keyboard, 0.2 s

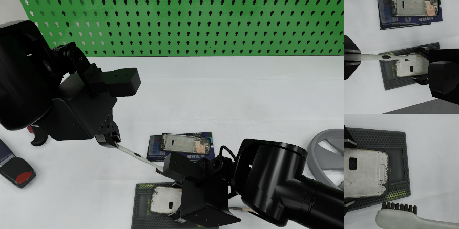R 10 564 234, -57 82 5, 10 1 99, 74. L -132 380 294, 28 95 -10, -18 -5 -98, 10. Camera 580, 0 71 71, 100 -1 0

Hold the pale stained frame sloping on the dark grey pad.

R> f2 l1 z16 L> x7
